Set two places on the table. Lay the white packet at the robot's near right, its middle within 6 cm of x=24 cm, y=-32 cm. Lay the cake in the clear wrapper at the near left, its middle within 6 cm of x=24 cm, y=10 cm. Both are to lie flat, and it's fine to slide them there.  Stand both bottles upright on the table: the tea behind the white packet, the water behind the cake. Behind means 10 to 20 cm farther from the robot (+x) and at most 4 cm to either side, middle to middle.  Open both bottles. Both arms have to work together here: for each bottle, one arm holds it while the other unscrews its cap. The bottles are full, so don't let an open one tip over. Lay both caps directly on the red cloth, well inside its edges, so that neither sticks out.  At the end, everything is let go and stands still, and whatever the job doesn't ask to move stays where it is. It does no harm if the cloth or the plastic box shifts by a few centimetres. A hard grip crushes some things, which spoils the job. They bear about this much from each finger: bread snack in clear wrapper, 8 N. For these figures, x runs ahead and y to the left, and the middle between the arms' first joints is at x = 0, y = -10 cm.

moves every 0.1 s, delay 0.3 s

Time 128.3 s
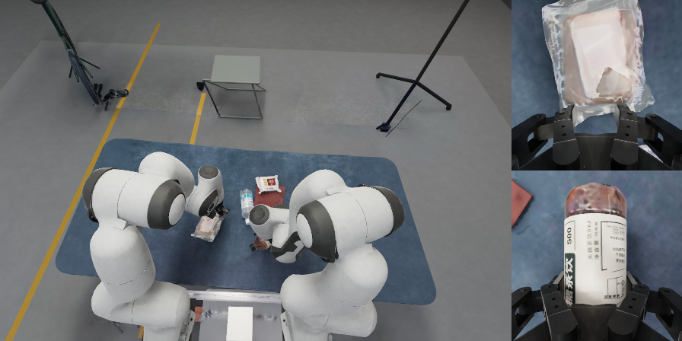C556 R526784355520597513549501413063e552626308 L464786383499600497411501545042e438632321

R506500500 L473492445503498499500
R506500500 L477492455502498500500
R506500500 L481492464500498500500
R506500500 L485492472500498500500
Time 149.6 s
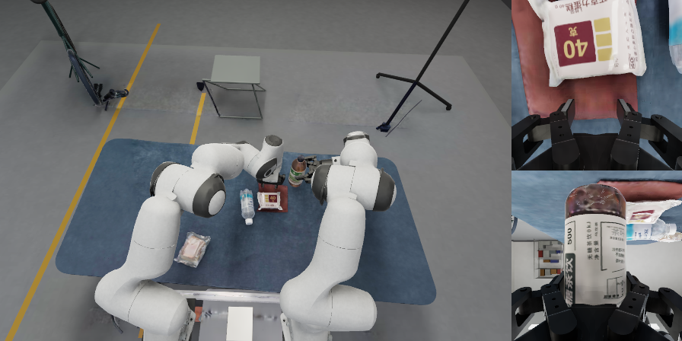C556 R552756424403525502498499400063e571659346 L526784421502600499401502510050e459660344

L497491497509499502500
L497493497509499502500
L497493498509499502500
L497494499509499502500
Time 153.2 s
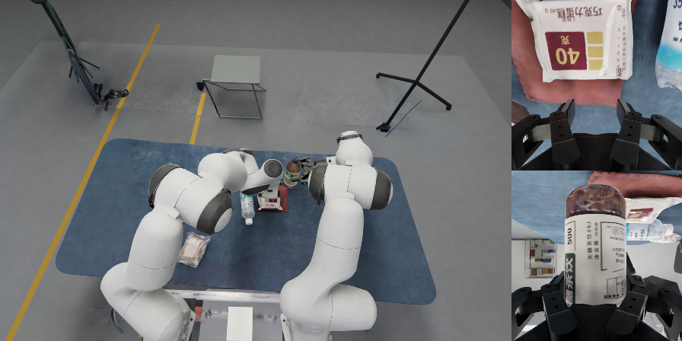C556 R545757422403525496504500400063e569659347 L522778418499593536400499500050e465648330

R501525500 L499515505
R501525501 L502513504
R500523503 L503511504
R500517504 L505509499
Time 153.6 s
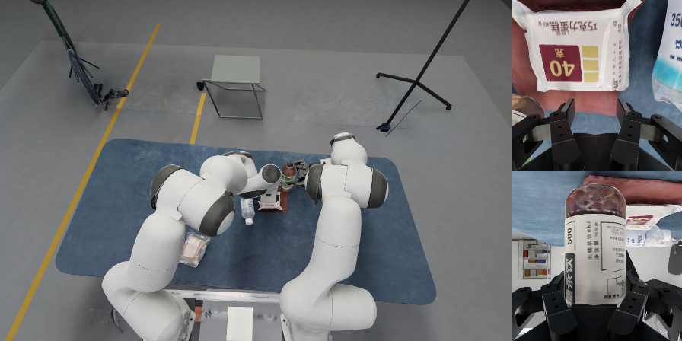C556 R542762420403525493507500400063e567661348 L520781416500593537400500499050e466648329

R500515504 L507508494498500501500
R500515504 L508508489495500501500
R500515504 L508508486492500501500
R500515503 L508507483490499501500
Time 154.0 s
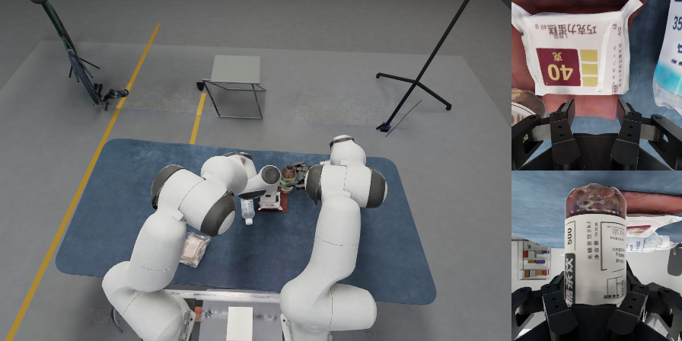C556 R542764419403525493507500400063e568663349 L520782415500593537400501499050e467648329

R500515502 L506506482488500501500
R500515502 L504503483487500501500
R500515502 L504501483486500501500
R500515501 L505497479486501501500
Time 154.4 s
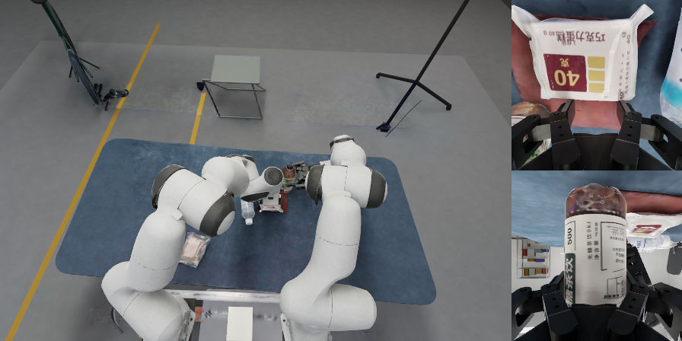C556 R542764420403524493508500400063e568664350 L523783411500595532400501498050e466648330

R500515501 L508494475485501500500
R500515501 L510493471486501500500
R500515501 L511494468486501500500
R500515501 L510496466487500500500
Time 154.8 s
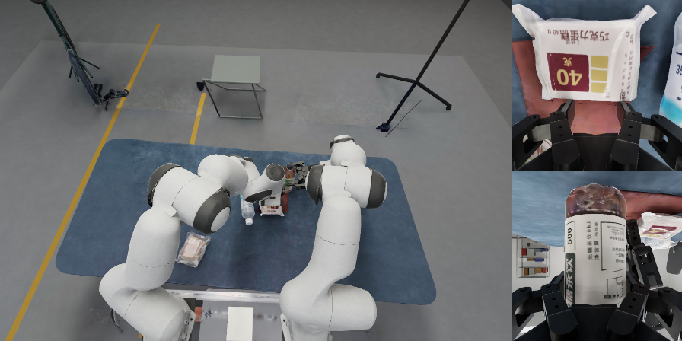C556 R542764420403524492508500400063e568664350 L524784405500598522400500497050e464647331

R500515501 L508498465487498500500
R500515501 L506502464487494499500
R500515501 L504504464487491499500
R500515501 L504505463490488499500
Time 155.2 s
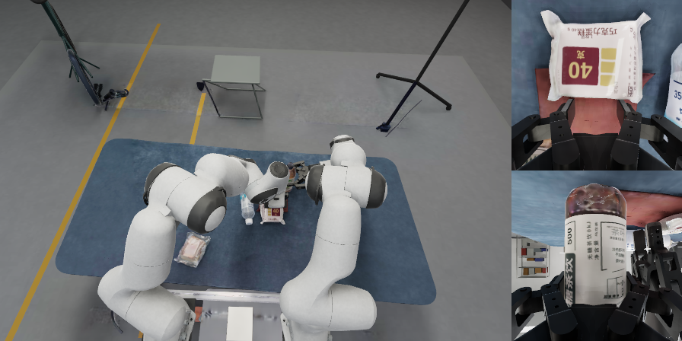C556 R542764420403524492508501400063e568664350 L527782398500599513400500497050e462646330

R500515501 L505505463492486499500
R500515501 L507505461494485500500
R500515501 L510505460496484500500
R501515501 L517505456496487500500
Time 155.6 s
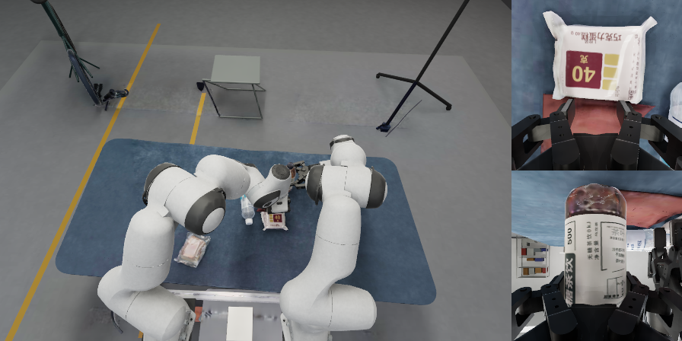C556 R542764420403524492508501400063e568664350 L529784388500600504401500488050e462645329

R501515500 L523505454497490499500
R501515500 L520503465498494499500
R501515500 L522501466498496499500
R501515500 L524499467498497499500
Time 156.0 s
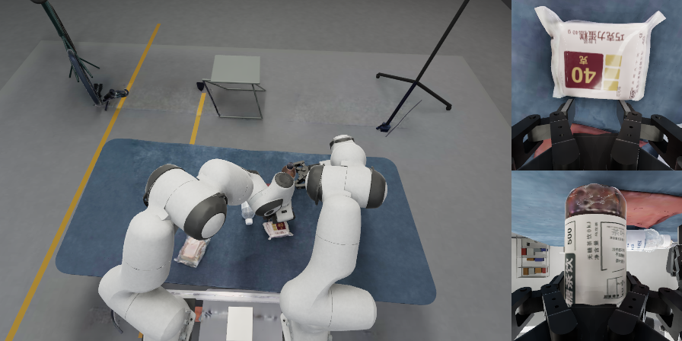C556 R542764420403524492508501400063e568664350 L531785377499600501403499474050e463643326

R501515500 L520498475
R501515500 L520498475
R501515500 L520499475
R501515500 L520499474
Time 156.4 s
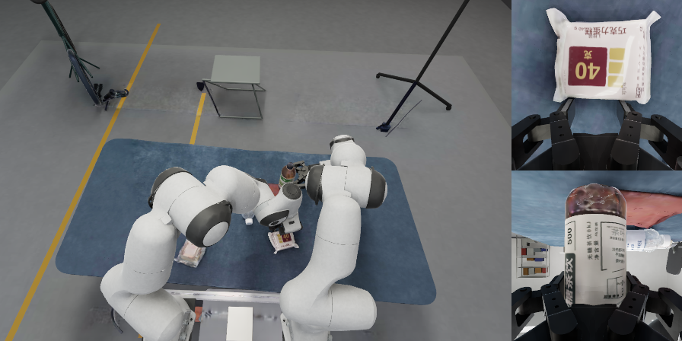C556 R542764420403524492508501400063e568664350 L537786367498600501404499471050e467643323

R501515500 L520499473
R501515500 L513497483
R501515500 L506494494
R501515500 L499480504
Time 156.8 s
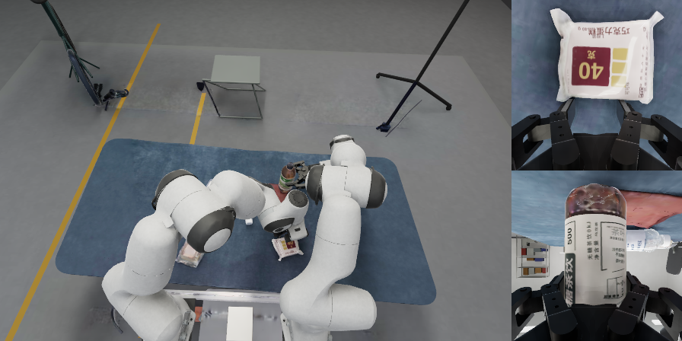C556 R542764420403524492508501400063e568664350 L542786360498600501405499470050e469642320

R501515500 L496467509
R501515500 L493458509
R501515500 L494466504
R501515500 L492472505497502500500
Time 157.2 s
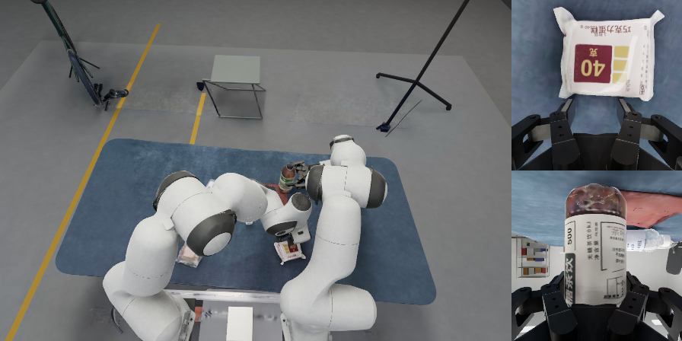C556 R542764420403524492508501400063e568664350 L544784358499600502405500470050e469641318

R501515500 L492480506496502500500
R501515500 L492485507496502501500
R501515500 L493487508495502501500
R501515500 L495488507495502501500
